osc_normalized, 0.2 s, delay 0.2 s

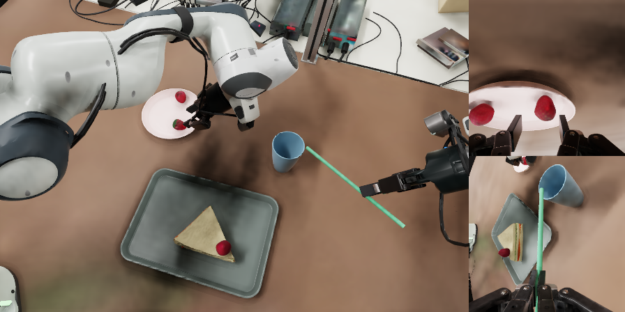R 452 -194 198, -22 66 -72, 54 -53 -66, 4. L 580 268 58, -19 67 -72, -97 -23 4, 48. Camera 159 -18 754, 44 16 -88, 34 -94 0

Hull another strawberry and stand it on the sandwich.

[0.000, 0.000, 0.000, 0.000, 0.000, 0.000, 1.00, -0.020, 0.054, -0.062, 0.033, 0.044, 0.053, -0.10]
